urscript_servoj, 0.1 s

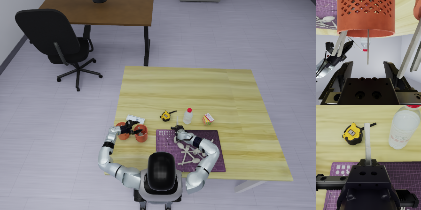R joints -80 -49 89 0 -51 -9 46, 392 -76 112, 69 14 -71, 10 -99 -10, 9. L joints -41 65 -41 21 -60 4 -59, 348 171 160, 45 -84 -31, 88 48 -1, 56. Camera -184 20 1184, 57 4 -82, 9 -100 1
servoj([-1.3907, -0.8486, 1.5607, -0.0009, -0.8932, -0.1605, 0.7997]) # right
rq_move(227) # right
servoj([-0.7230, 1.1306, -0.7160, 0.3739, -1.0420, 0.0740, -1.0314]) # left
rq_move(78) # left

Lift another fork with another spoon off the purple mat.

servoj([-1.3528, -0.8496, 1.5730, -0.0145, -1.0949, -0.0398, 0.6861]) # right
rq_move(255) # right
rq_move(76) # left
